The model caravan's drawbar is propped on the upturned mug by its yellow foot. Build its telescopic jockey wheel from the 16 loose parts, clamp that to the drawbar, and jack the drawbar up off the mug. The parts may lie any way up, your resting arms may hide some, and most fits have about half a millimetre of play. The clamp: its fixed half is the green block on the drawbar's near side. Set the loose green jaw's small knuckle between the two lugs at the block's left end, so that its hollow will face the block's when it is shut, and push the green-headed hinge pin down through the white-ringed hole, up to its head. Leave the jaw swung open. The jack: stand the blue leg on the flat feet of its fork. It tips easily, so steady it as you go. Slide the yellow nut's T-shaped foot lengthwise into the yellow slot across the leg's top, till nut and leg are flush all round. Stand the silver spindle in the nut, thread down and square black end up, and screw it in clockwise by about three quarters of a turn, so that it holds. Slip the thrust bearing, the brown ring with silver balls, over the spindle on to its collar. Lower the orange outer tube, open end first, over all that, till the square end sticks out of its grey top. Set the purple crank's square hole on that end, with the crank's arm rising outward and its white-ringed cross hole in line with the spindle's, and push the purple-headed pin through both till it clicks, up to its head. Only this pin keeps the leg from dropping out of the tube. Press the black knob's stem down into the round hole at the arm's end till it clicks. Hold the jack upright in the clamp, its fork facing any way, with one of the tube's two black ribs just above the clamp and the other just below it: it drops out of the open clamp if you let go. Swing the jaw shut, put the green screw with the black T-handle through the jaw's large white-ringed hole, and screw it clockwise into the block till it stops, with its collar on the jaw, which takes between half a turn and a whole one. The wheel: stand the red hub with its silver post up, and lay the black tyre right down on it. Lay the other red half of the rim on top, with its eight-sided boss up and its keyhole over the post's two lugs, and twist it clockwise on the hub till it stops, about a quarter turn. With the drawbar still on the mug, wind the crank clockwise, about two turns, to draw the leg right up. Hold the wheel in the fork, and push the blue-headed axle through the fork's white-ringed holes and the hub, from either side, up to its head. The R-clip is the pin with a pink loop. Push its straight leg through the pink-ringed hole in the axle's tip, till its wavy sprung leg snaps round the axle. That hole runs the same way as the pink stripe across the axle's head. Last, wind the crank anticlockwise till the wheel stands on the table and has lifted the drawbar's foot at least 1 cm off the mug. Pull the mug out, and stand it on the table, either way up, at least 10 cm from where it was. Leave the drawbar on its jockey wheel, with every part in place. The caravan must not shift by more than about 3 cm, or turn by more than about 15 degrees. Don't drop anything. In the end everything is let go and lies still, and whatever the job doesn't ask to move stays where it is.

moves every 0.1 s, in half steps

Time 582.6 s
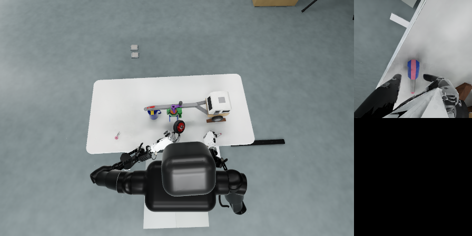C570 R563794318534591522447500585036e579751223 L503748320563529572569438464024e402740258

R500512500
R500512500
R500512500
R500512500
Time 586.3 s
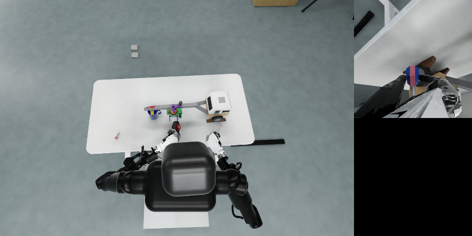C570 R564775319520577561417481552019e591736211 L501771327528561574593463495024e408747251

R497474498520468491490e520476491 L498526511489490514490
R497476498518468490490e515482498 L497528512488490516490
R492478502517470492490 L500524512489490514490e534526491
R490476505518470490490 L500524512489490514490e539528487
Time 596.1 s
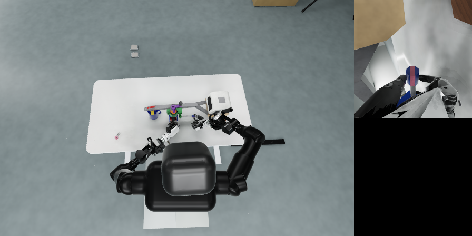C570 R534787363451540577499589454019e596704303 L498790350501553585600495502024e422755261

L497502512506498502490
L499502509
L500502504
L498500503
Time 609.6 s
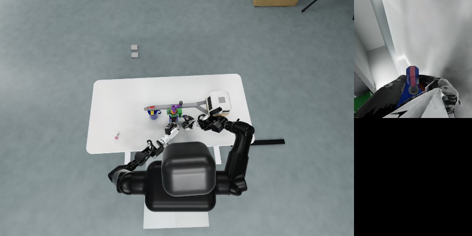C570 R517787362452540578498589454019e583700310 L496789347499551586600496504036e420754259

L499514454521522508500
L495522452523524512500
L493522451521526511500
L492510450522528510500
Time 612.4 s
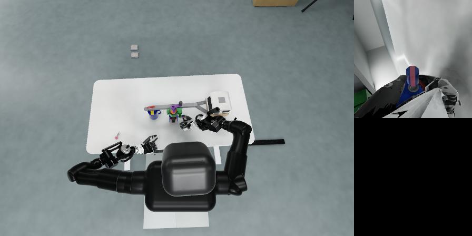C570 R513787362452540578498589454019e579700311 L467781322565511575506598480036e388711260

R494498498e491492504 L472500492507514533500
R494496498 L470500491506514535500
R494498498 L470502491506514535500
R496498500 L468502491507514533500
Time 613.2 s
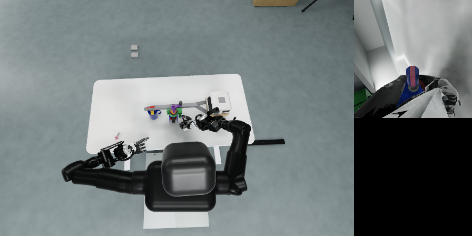C570 R513787362452540578498589454019e578699312 L452783319565537566457590491036e387702261

L459508493503516533500
L457508496503516533500e510446540
L454502506506516535500
L446494518509518539500e530420572
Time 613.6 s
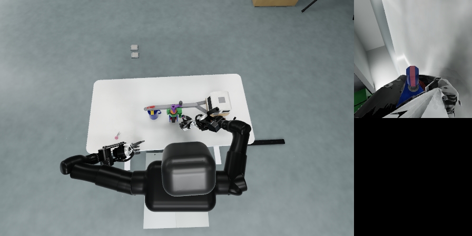C570 R513787362452540578498589454019e578699312 L443787316562552559439579495036e388695267

L440492523509520541500e542416579
L439492525509522541500e548424578
L441490526509522539500e548434566
L459488526506518528500
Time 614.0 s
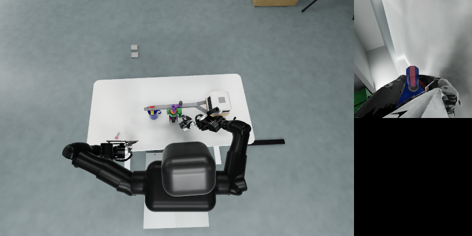C570 R513787362452540578498589454019e578699312 L430788318553565554420560506036e396682281

L488492516504510512500
L490500505501506510500
L483504501498506511500e525482528
L483502504498508511500
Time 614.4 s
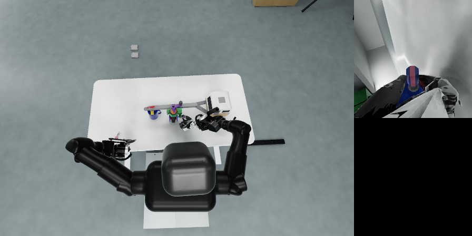C570 R513787362452540578498589454019e578699312 L427787319550569552416554510036e400678285

L488500504499508509500
L490502501500506507500
L489502498500504507500e528486527
L489502498499504509500e535484534
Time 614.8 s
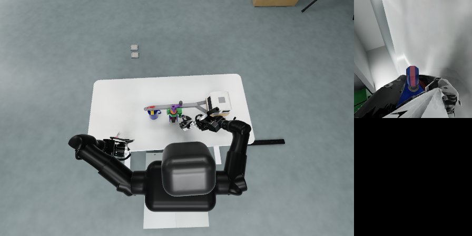C570 R513787362452540578498589454019e578699312 L424788320548571551414549512036e403677288

L493500503499508509500
L496500502500506504500
hold
Le516494512
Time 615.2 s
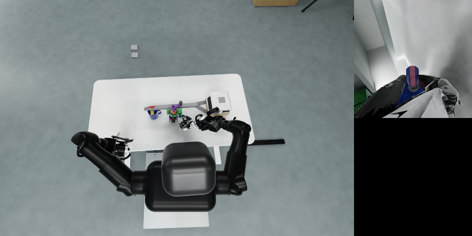C570 R513787362452540578498589454019e578699312 L423788320547573550413547514036e406675291

Le516494512
hold
L480502502497506512500
L465504503496510521500
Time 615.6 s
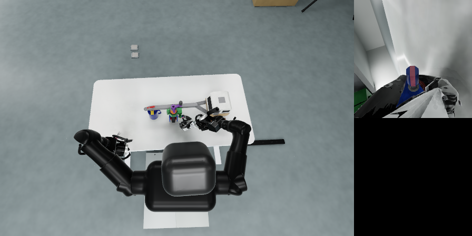C570 R513787362452540578498589454019e578699312 L421788320546574549412544515036e408675292

L462504507499512521500
L480504502500508512500e540494530
L483502501498506511500e547494535
L485500505497510512500
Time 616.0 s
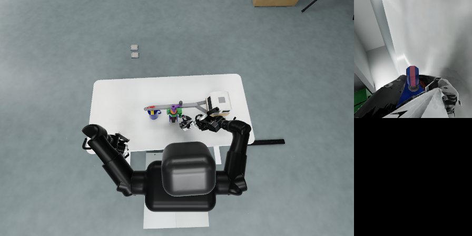C570 R513787362452540578498589454019e578699312 L416788321540579546408535519036e414674298

L482500505498508511500
L485502502499504509500
L486502500497504508500e542502527
L488502500498504506500e552502531
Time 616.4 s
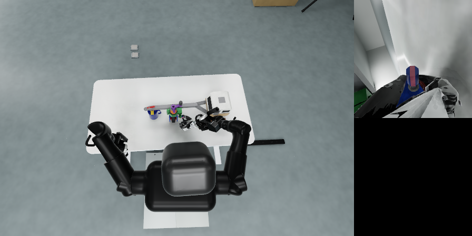C570 R513787362452540578498589454019e578699312 L412789322536582544407529522036e419674301

L491500504499508509500
L489502502497506508500
L491502499498502506500
L497502498e526504514
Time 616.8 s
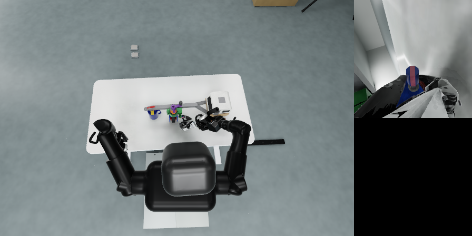C570 R513787362452540578498589454019e578699312 L410788323534584543406525524036e424674303

L500502496e525504513
L500502496
L500502496
L500502496
L500502496
L500502496
L500502496
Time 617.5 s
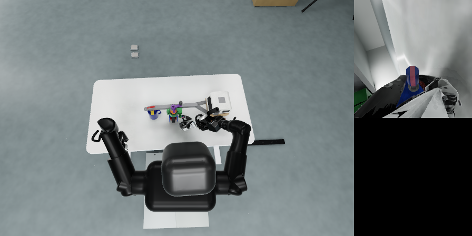C570 R513787362452540578498589454019e578699312 L410788323534584543406525525036e426675305

hold
hold
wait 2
R496500500512500500490 L472500506497508512500
R491500499521500501490 L446502513496516526500
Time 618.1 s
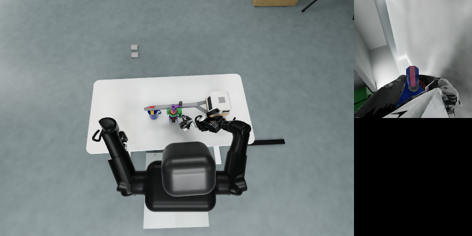C570 R512787362452535580498591459019e578699311 L406789323530586541406520528036e428676306

R490502496522500502490 L437502517496518533500
R492504497522500500490 L442504513494516532500e554538530
R495504497514500500490 L464504508496510521500e555532526
R493504496513500501490 L490514508499508509500
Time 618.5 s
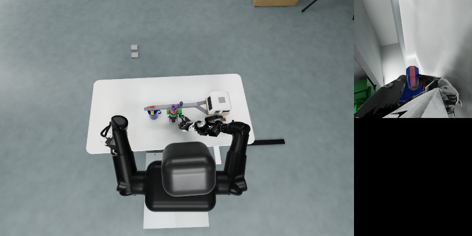C570 R511787362452523584497596472019e578702311 L397789325517592536407504536036e436682310

R492504497519500500490 L495524504498504503500
R489504495523500501490 L493530500498504503500e517540514
R489504495523500501490 L494528501e525544513
R493504496512500500490 L497520501
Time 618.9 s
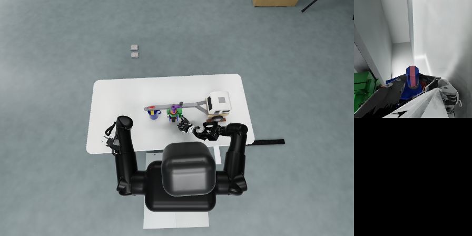C570 R509787362452510587497599486019e577706311 L396794326516592535407502538036e439688313

R494504494 L499516502501502503500
R497502498 L496516502500502504500
R497502498 L499518502e516524505
L497512501e517520504
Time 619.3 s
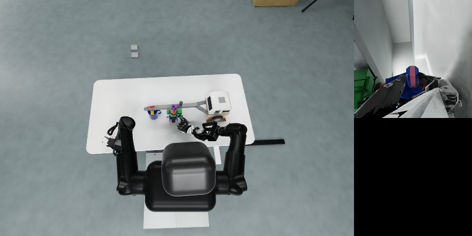C570 R509787361452510587497599487019e577707311 L395797326515593535408501538036e440692313

R497502501 L500510500
R496502500e504510498 L501512503
R494502498e504510498 L501512503
R497504498 L502508501500500500488
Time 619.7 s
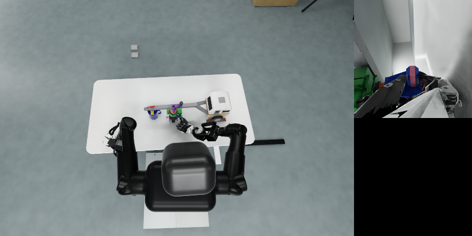C570 R508787361452510587497599487019e577708311 L395799326515593535408501539033e441695314

R498502499 L500504500500500500488
L502502501500500500489
L500502500500500500494
L499502502500500500482
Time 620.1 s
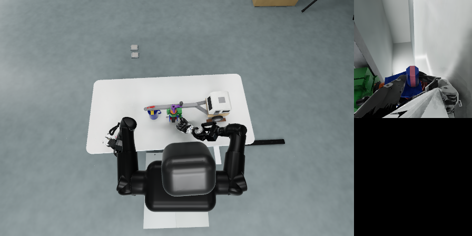C570 R508787361452510587497599487019e577708311 L395799326515593535408500539022e441695314

L500502500500500500483e509506501
L500502500500500500483e509506501
hold
hold
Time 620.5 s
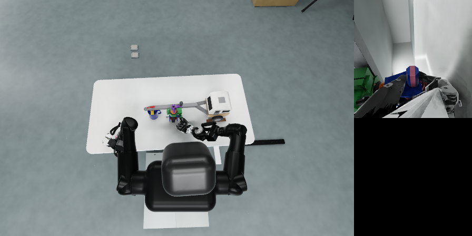C570 R508787361452510587497599487019e577708311 L395799326515593535408500539022e442695314

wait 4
R497502501 L503482499
R496502500 L503464499
R494502498 L511456505502498497490
R492500497 L521460508504496493490
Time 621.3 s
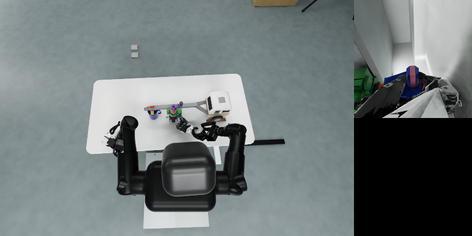C570 R507787362452510587497599487019e577708311 L396795326515593534408501538022e444691313

R493500496 L544480509505494484490
R495500497 L563498509505490477490
R495500497 L552504507505492482490
R495500497 L550504508505492482490
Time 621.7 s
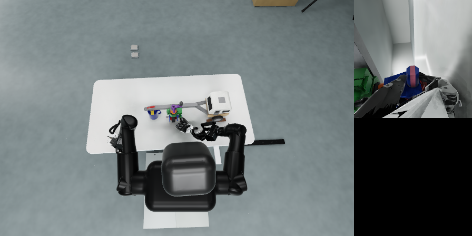C570 R507787362453510587497599487019e576708311 L406793327524589538407511534022e444685313

R493500496 L561506508505488477490
R493500496 L558504509506490480490e484482495
R495500497 L558500509506490480490e481482493
R495500497 L564500508506488475490
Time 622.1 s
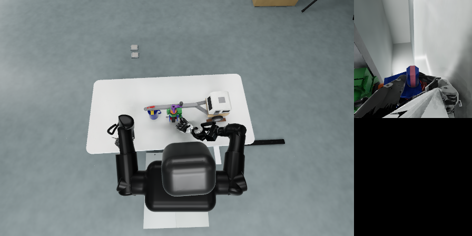C570 R507787362453510587497599487019e576708311 L419794328536583544407526527022e442682312

R495500497 L557500508504490479490
R495500497 L557498508504490479490
R495500497e507508497 L566496509504490474490
R495500497e507510497 L557496508504492479490
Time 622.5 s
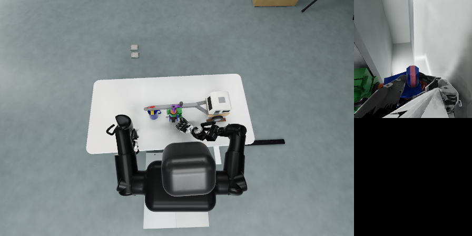C570 R507787362453510587498599487019e577709311 L432794329545575548411540521021e441680311

R496500495 L556492509504490479490
R496500495 L567490510503488476490
R495500497 L557490510504492479490
R495500497 L556488509504492479490e475494494
